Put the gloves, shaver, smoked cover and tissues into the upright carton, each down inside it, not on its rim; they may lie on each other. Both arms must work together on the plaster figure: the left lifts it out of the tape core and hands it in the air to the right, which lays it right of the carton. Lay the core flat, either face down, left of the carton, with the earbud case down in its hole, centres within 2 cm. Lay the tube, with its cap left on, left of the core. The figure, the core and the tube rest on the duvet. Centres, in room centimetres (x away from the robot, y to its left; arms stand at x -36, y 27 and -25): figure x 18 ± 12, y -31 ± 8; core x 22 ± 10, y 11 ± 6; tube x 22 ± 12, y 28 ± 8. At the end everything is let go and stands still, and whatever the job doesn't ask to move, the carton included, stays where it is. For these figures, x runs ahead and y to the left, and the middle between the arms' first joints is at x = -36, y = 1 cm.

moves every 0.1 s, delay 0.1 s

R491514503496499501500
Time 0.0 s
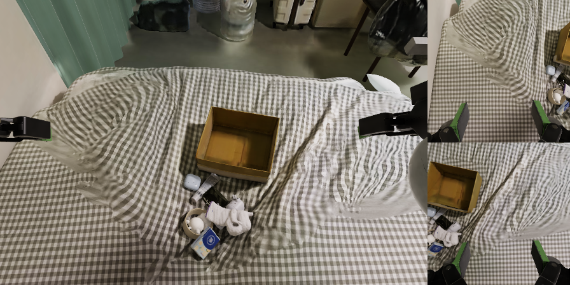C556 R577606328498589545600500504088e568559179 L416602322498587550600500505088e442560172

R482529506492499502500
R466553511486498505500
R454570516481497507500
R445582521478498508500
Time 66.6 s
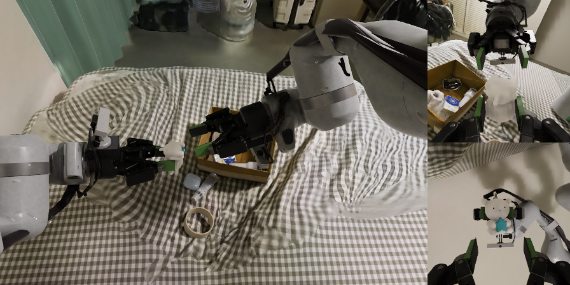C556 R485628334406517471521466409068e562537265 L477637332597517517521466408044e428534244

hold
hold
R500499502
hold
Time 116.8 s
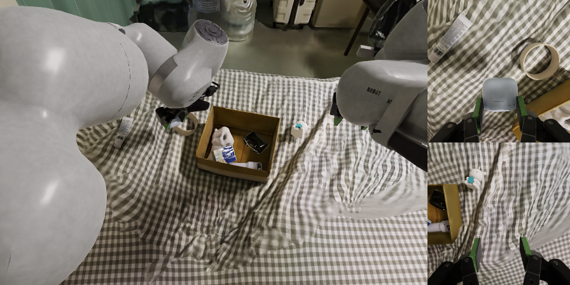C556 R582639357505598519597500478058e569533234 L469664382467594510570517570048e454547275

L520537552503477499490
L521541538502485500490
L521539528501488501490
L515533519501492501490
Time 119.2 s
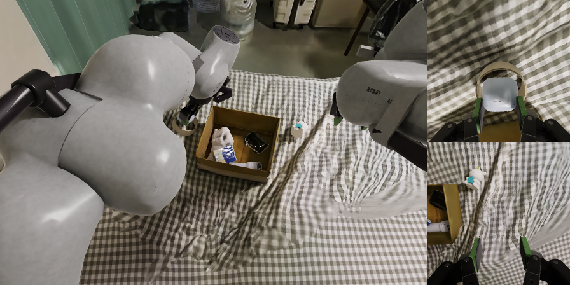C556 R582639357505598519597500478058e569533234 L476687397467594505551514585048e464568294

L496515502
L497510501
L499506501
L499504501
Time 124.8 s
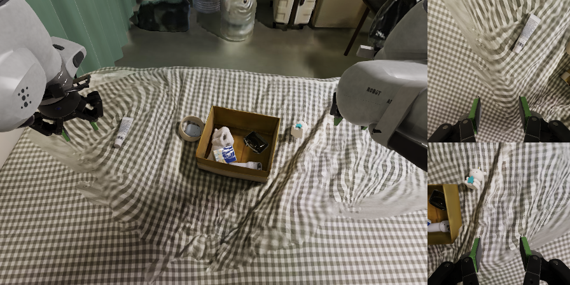C556 R582639357505598519597500478058e569533234 L423631345492598516589500545056e423534220

hold
hold
hold
hold
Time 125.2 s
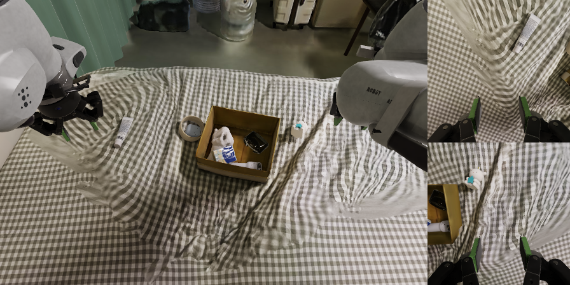C556 R582639357505598519597500478058e569533234 L423631345492598516589500545056e423534220

hold
hold
hold
hold
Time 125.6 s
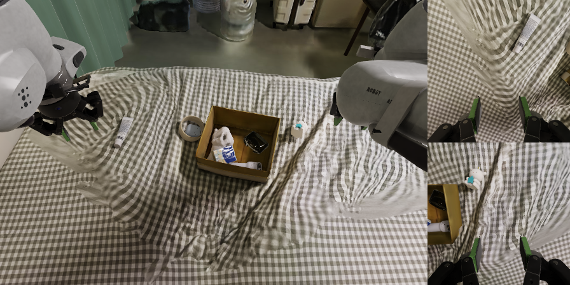C556 R582639357505598519597500478058e569533234 L423631345492598516589500545056e423534220

hold
hold
hold
hold
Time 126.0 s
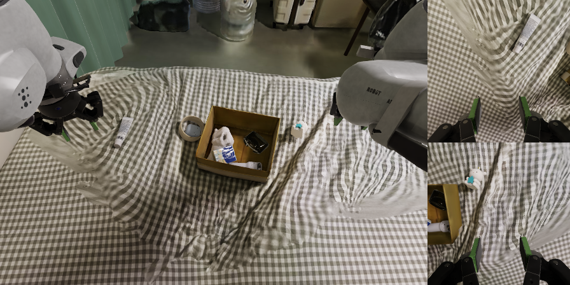C556 R582639357505598519597500478058e569533234 L423631345492598516589500545056e423534220

done
